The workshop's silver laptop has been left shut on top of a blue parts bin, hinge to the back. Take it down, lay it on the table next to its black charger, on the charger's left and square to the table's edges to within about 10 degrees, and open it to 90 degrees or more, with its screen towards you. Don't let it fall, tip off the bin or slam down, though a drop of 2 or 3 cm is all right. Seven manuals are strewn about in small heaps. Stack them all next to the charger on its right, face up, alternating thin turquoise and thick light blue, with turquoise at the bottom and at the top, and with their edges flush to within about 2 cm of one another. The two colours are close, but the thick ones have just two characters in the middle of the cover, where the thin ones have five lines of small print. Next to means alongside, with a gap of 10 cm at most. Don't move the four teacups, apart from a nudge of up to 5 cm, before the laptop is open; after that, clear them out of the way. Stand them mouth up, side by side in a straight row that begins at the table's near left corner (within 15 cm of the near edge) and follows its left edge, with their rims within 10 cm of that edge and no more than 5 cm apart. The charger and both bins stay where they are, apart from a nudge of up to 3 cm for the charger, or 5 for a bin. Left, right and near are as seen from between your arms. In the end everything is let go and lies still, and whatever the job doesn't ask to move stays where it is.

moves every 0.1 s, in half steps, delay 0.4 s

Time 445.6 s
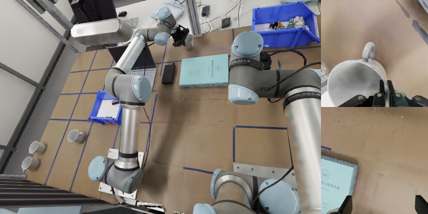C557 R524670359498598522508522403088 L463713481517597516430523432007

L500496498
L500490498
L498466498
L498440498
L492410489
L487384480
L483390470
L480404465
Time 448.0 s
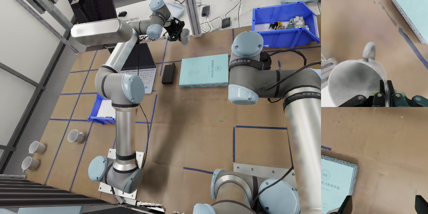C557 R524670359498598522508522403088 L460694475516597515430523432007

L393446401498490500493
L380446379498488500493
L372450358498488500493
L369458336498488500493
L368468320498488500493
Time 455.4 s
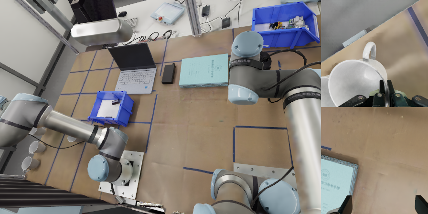C557 R524670359498598522508522403088 L181698357486598483562522575007

L502532500
L502530502
L502526502
L502524502
L502522502
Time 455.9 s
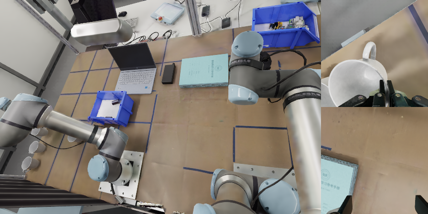C557 R524670359498598522508522403088 L181703357486598483562522575007

L502520502
L502518502
L502514502
L502514502
L504512501
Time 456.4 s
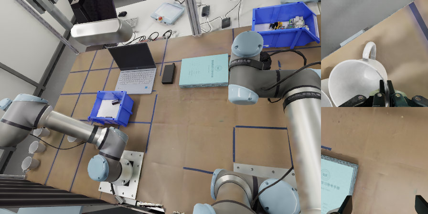C557 R524670359498598522508522403088 L181707357486598483562522575007

L504512501
L504512501
L502512502
L502510502
L502510502
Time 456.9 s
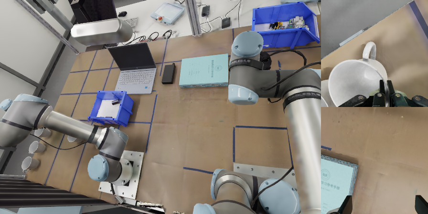C557 R524670359498598522508522403088 L181709357486598483562522575007

L502508502
L502508502
L502510502
L502510502
L502510502
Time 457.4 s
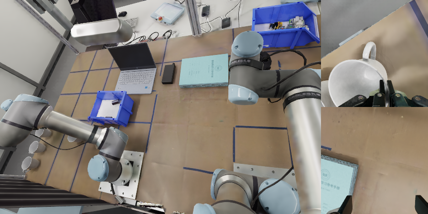C557 R524670359498598522508522403088 L181710357486598483562522575007

L502510502
L504510501
L504508501
L504508501
L504506499
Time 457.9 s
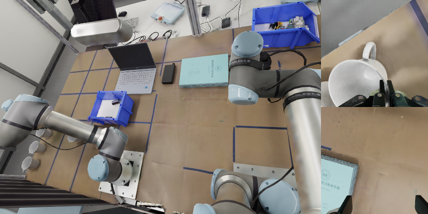C557 R524670359498598522508522403088 L181711357486598483562522575007

L504506499
L504506499
L504506501
L504506501
L504506501
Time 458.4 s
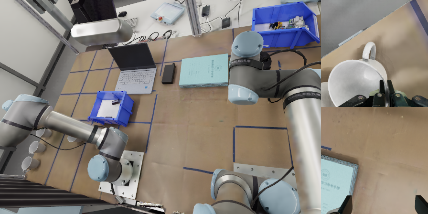C557 R524670359498598522508522403088 L181712357486598483562522575007

L504506501
L504504501498500500535
L504504501498500500535
L504504499498500500535
L504502499500500500535
L507490503500502500524
L507478505500502500509
L510454511
L512430514
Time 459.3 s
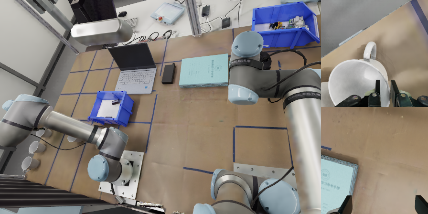C557 R524670359498598522508522403088 L181712357486597483562522575025

L510426515
L508428515
L506446509
L503464508
L501476504
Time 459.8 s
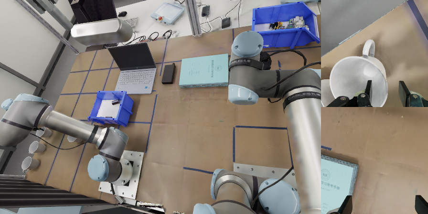C557 R524670359498598522508522403088 L182709358486597483562522575042

L500486502
L500490502
L500492502
L498492502
L498494502
